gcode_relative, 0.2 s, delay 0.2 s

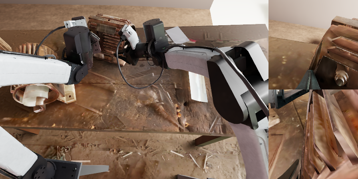R 464 130 76, 21 91 -36, 96 -26 -7, 35. L 491 263 124, 91 30 -30, 32 -95 1, 0. Camera 52 -1 554, 45 9 -89, 10 -99 -5

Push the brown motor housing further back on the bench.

T1 G91 G1 X-1.4 Y-6.1 Z1.1 A0.0 B0.1 C-0.1 S36.0
T2 G91 G1 X-5.9 Y2.4 Z6.0 A0.3 B0.1 C-0.4 S0.0
